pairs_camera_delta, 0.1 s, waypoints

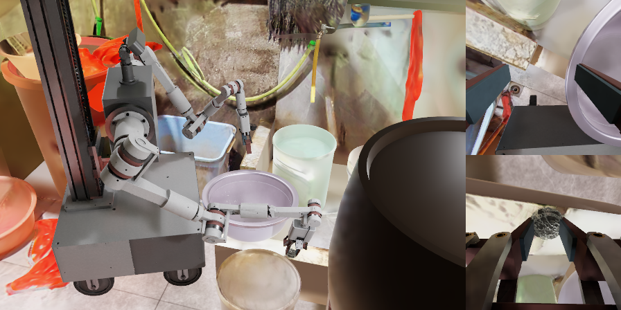R 236 387 1831, -16 68 72, -98 -18 -4, 31. L 66 -27 2089, 13 85 52, 18 49 -85, 77. Camera 1618, 0 -83 -56

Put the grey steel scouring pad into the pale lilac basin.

R: position x=+8 y=-24 z=-13 rotation rx=+0.0 ry=+0.6 rz=-0.3 grip=-31 | L: position x=-1 y=+0 z=+0 rotation rx=+0.2 ry=-0.1 rz=-0.5 grip=+1
